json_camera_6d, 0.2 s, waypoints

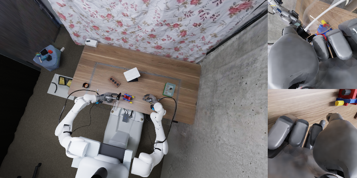R 101 97 1210, -78 16 61, -50 44 -75, 10, tips -23 -160 231, -22 -177 230, 0 -139 141, 17 -145 132, 34 -150 121. L -155 93 1133, 92 40 -2, 10 -19 98, 49, tips -46 140 236, -46 202 235, -8 139 139, 10 147 132, 30 150 125. Camera 1305, 0 -20 -98
{"right": {"position": [0.101, 0.097, 1.210], "rotation": [0.388, 0.883, 0.264, -0.498, 0.442, -0.746], "gripper": 0.010, "thumb": [-0.023, -0.160, 0.231], "index": [-0.022, -0.177, 0.230], "middle": [0.000, -0.139, 0.141], "ring": [0.017, -0.145, 0.132], "little": [0.034, -0.150, 0.121]}, "left": {"position": [-0.155, 0.093, 1.133], "rotation": [-0.384, 0.898, 0.214, 0.103, -0.189, 0.977], "gripper": 0.049, "thumb": [-0.046, 0.140, 0.236], "index": [-0.046, 0.202, 0.235], "middle": [-0.008, 0.139, 0.139], "ring": [0.010, 0.147, 0.132], "little": [0.030, 0.150, 0.125]}}

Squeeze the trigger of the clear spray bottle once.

{"right": {"position": [0.101, 0.097, 1.210], "rotation": [0.389, 0.883, 0.263, -0.499, 0.442, -0.745], "gripper": 0.010, "thumb": [-0.023, -0.160, 0.231], "index": [-0.022, -0.177, 0.230], "middle": [0.000, -0.139, 0.141], "ring": [0.017, -0.145, 0.132], "little": [0.034, -0.150, 0.121]}, "left": {"position": [-0.180, 0.082, 1.139], "rotation": [-0.333, 0.911, 0.245, 0.037, -0.247, 0.968], "gripper": 0.000, "thumb": [-0.046, 0.140, 0.236], "index": [-0.046, 0.202, 0.235], "middle": [-0.008, 0.139, 0.139], "ring": [0.010, 0.147, 0.132], "little": [0.030, 0.150, 0.125]}}
